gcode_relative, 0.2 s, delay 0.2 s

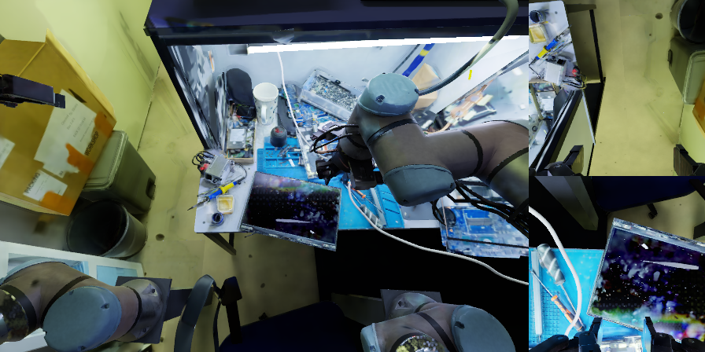R 345 -156 180, 0 0 -100, -8 100 0, 44. L 366 448 433, 49 -2 -87, 2 100 -1, 88. Camera 81 14 748, 42 4 -90, 5 -100 -2

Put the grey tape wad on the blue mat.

T1 G91 G1 X-30.9 Y11.9 Z-35.3 A-0.3 B-0.1 C11.9 S33.0
